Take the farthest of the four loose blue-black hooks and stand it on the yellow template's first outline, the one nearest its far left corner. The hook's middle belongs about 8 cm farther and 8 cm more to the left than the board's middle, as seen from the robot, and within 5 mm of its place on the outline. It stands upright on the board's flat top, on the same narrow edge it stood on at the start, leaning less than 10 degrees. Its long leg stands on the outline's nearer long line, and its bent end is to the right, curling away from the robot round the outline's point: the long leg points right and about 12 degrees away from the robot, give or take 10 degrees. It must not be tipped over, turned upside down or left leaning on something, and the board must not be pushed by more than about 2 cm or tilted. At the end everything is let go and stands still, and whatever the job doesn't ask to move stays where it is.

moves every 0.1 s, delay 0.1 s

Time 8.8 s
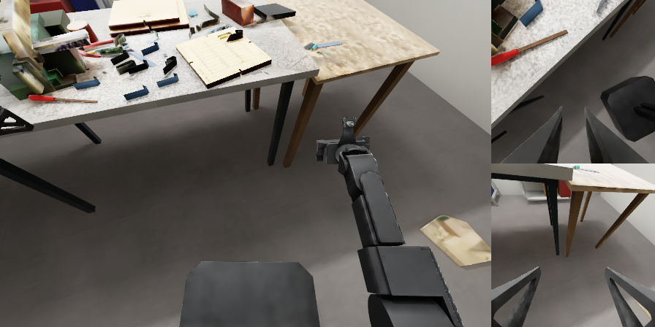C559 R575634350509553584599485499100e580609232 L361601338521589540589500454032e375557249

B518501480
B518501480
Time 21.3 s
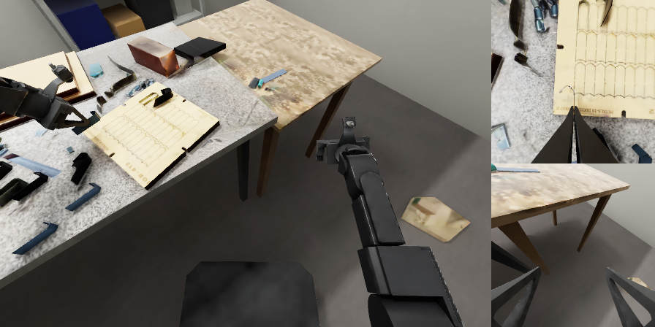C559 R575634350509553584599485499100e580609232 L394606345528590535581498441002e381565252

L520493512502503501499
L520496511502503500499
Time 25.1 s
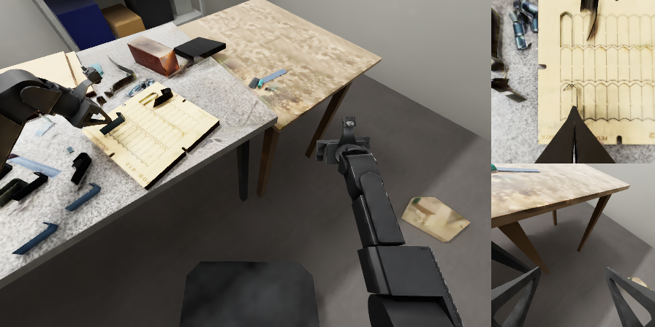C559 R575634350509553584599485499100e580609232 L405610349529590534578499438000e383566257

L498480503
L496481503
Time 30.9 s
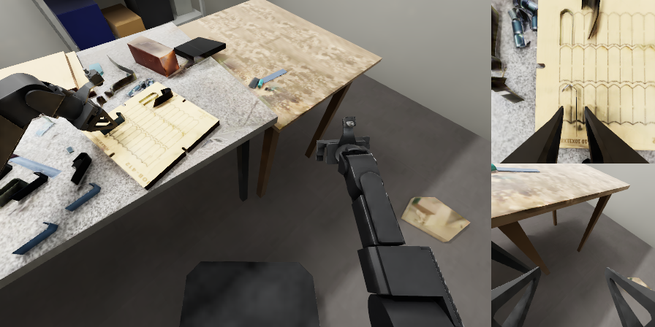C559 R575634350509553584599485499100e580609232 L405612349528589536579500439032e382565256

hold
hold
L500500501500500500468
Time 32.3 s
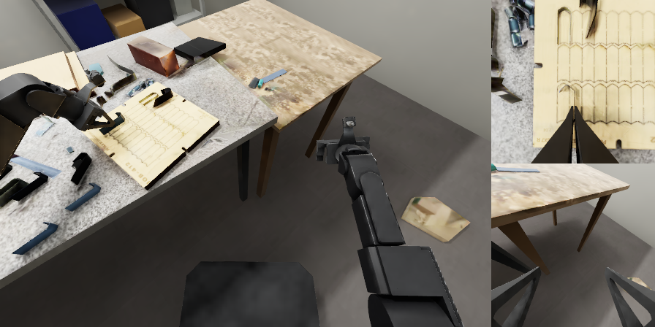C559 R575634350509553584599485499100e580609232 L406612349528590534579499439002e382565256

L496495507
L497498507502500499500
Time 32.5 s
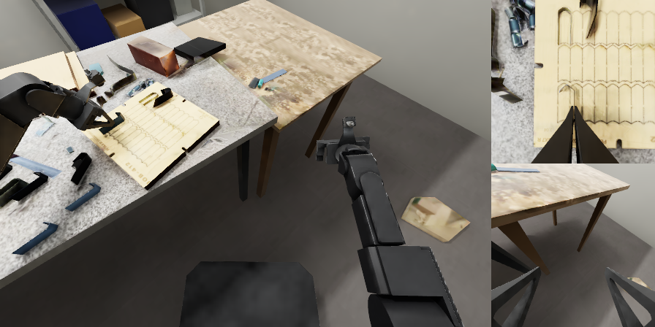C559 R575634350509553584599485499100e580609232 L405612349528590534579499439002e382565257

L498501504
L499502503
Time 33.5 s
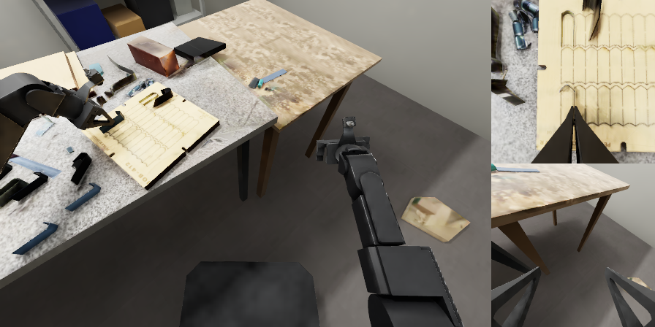C559 R575634350509553584599485499100e580609232 L405612350529589536579500438002e383565257

hold
hold
hold
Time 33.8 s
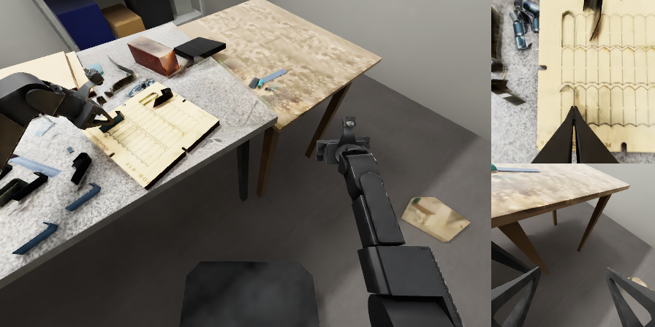C559 R575634350509553584599485499100e580609232 L405612351529589536579499438002e383565258

hold
L500500500499500500526
L500500500499500500526
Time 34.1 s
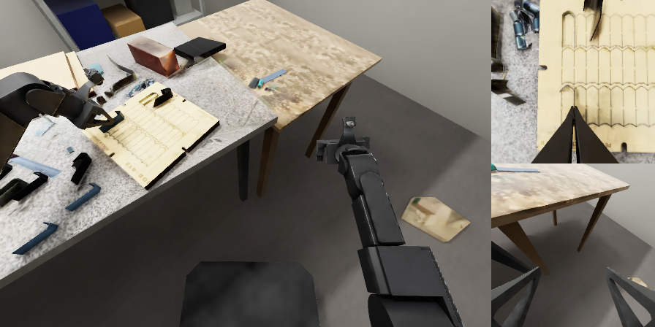C559 R575634350509553584599485499100e580609232 L405612351529589536579499438002e383565258

L501499501500500500518
L500495502
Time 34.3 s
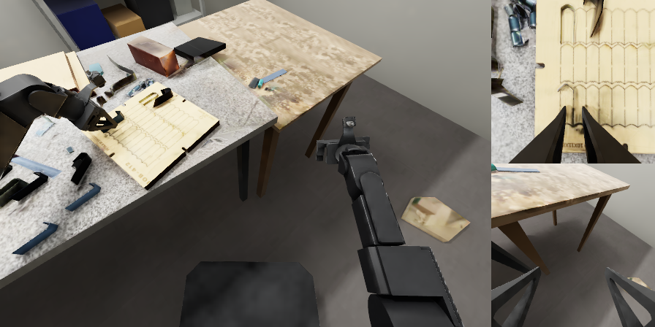C559 R575634350509553584599485499100e580609232 L405613350528590534579499439025e383565258

L500495502
L500494502
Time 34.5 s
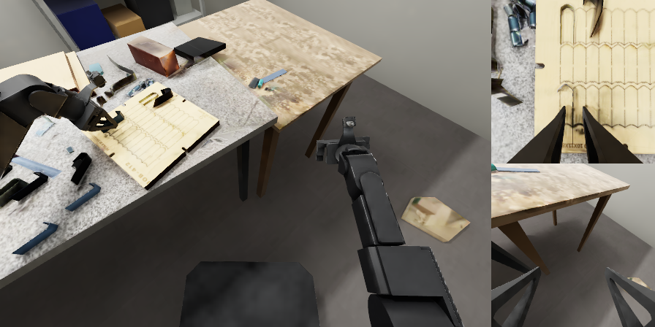C559 R575634350509553584599485499100e580609232 L405613350528590534579499439026e383565258

L500495502
L499476501
L498457500
L495441499504501500500
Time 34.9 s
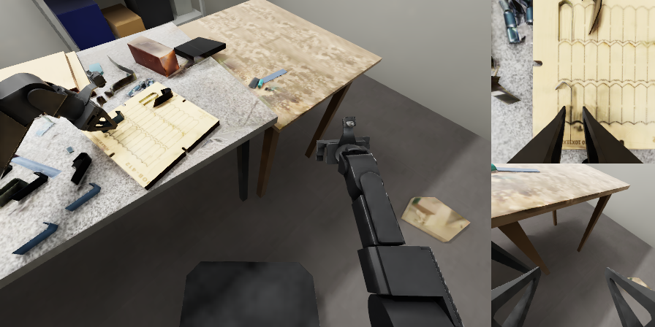C559 R575634350509553584599485499100e580609232 L405613349528591532579497439026e383565258

L485437495505500501500
L486458496504499502500
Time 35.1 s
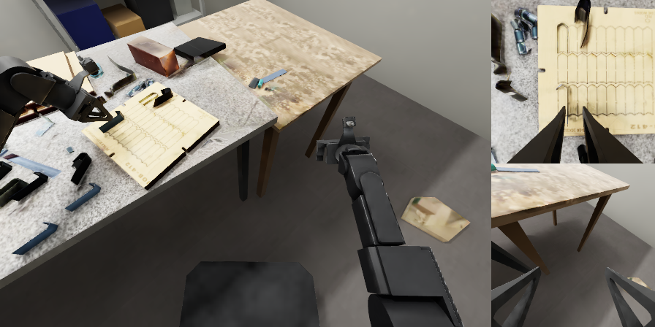C559 R575634350509553584599485499100e580609232 L407604349530590531578496437026e382563258

L492479500504500502500e490484494
L498491500e494489497
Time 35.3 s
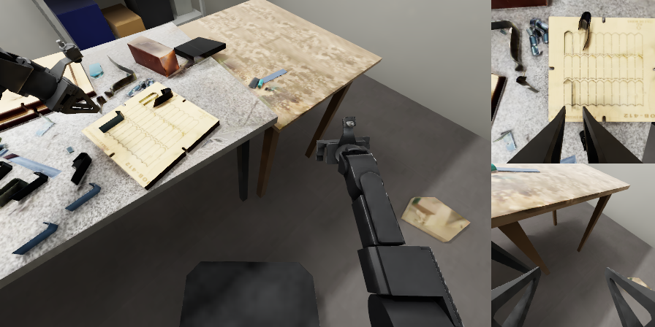C559 R575634350509553584599485499100e580609232 L403596348529590533579498438026e379559256

L495493497
L495491499
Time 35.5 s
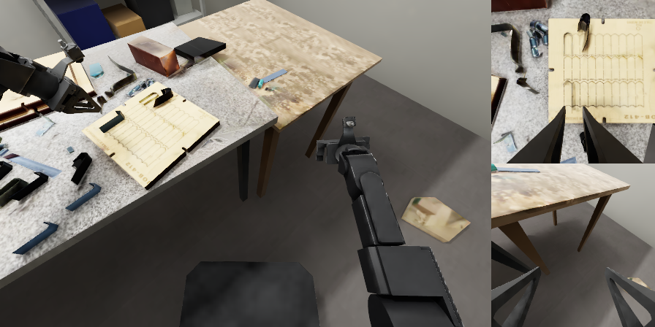C559 R575634350509553584599485499100e580609232 L404596348529590534578499438026e378558256

L496492499
L496492499
L496492499
L496492499
L496492499
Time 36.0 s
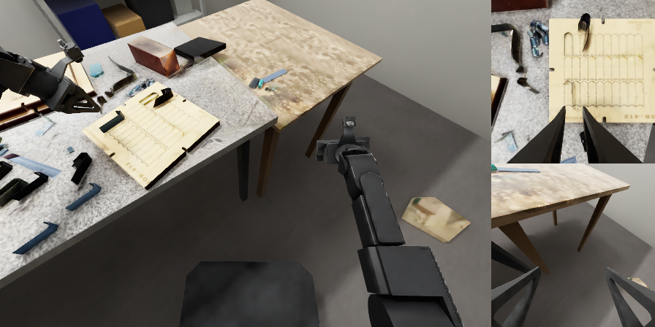C559 R575634350509553584599485499100e580609232 L404595348529590534578499438026e378558256

L496493499
L498495500
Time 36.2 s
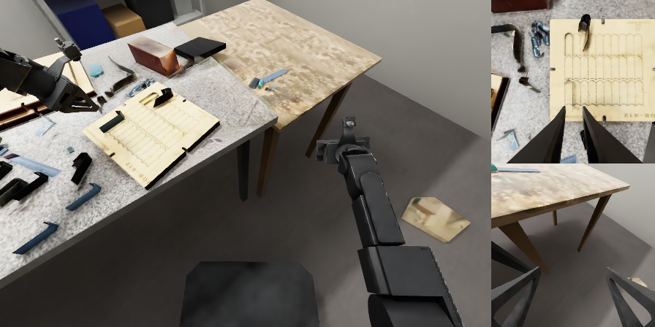C559 R575634350509553584599485499100e580609232 L403595348528590535578499438026e378557256

L499497501
L499497501
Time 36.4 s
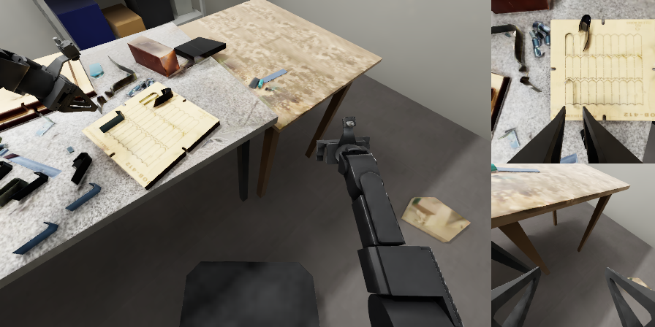C559 R575634350509553584599485499100e580609232 L403594348528589535578500438026e378557256

L499498501
hold
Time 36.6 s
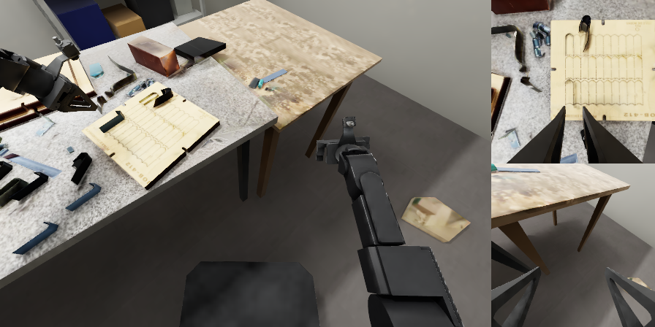C559 R575634350509553584599485499100e580609232 L403594348528589535578500438026e378557256

L499498500
hold
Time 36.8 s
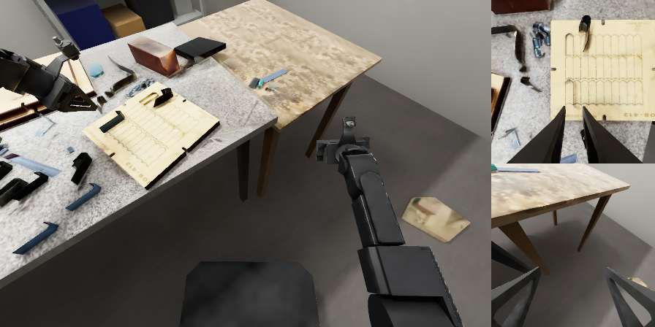C559 R575634350509553584599485499100e580609232 L403594348528589535578500438026e378557256

L499498500
L499498500
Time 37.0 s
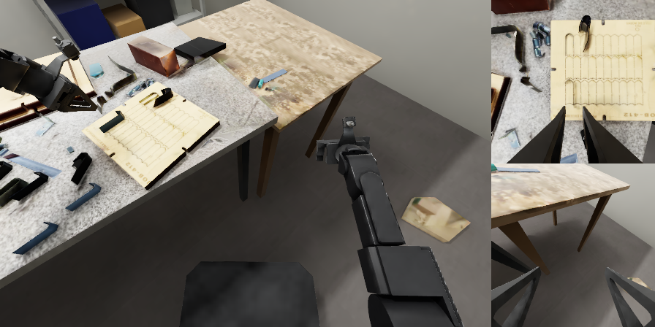C559 R575634350509553584599485499100e580609232 L403594348528589535578500438026e378557256

L499498500
hold
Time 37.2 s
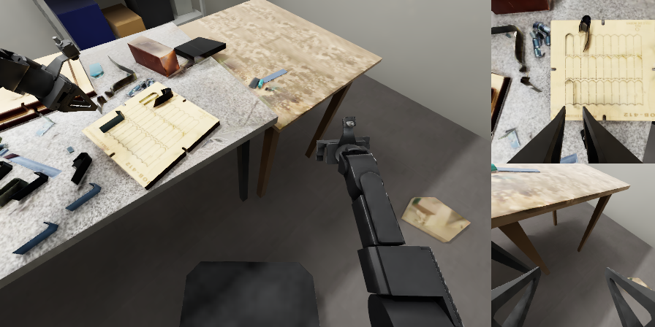C559 R575634350509553584599485499100e580609232 L403594348528589535578500438026e378557256

hold
hold
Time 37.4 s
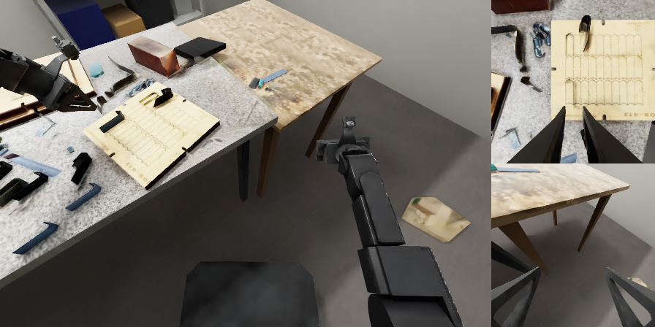C559 R575634350509553584599485499100e580609232 L403594348528589535578500438026e378557256

done
